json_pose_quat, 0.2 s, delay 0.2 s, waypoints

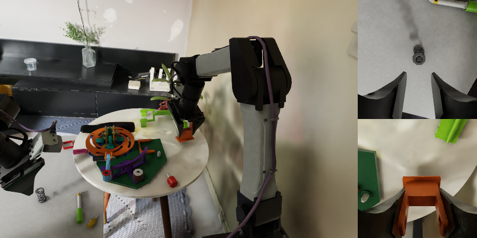R 392 -242 56, 26 5 -97, 20 -98 0, 46. L 240 205 25, 15 -47 -87, -96 -27 -1, 38. Camera -269 -20 560, 80 -24 -55, -21 -97 11
{"right": {"position": [0.392, -0.242, 0.056], "rotation": [0.014, -0.986, -0.102, -0.131], "gripper": 0.046}, "left": {"position": [0.240, 0.205, 0.025], "rotation": [0.149, 0.771, -0.584, 0.207], "gripper": 0.038}}

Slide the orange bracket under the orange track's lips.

{"right": {"position": [0.389, -0.210, 0.076], "rotation": [0.051, -0.940, -0.297, -0.162], "gripper": 0.001}, "left": {"position": [0.240, 0.206, 0.025], "rotation": [0.153, 0.769, -0.585, 0.207], "gripper": 0.039}}
